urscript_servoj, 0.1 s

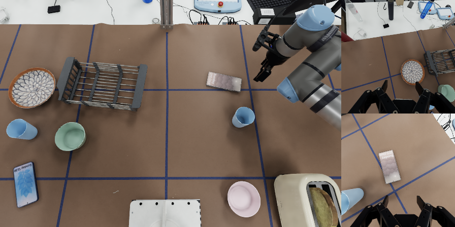R joints 59 -64 81 -73 127 -15, 627 -411 96, 5 7 -100, 86 -51 1, 87. L joints -91 -100 -84 -111 -145 -3, 617 741 277, 22 -19 -96, -31 -94 12, 88. Camera 188 -17 791, 35 -1 -94, -1 -100 1
servoj([1.0272, -1.1199, 1.4203, -1.2675, 2.2202, -0.2621]) # right
rq_move(1) # right
servoj([-1.5879, -1.7428, -1.4636, -1.9336, -2.5243, -0.0525]) # left
rq_move(0) # left

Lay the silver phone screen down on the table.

servoj([0.9200, -0.9707, 1.2931, -1.3168, 2.1597, -0.4545]) # right
